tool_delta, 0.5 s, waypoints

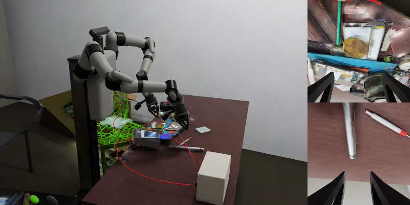R 177 691 1516, 34 94 -6, 17 0 99, 34. L 14 722 1778, 34 94 5, -10 -2 99, 65. Camera 823, 0 34 94, 100 0 0

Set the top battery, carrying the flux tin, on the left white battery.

R500500500500500500501 L519499513502501503501
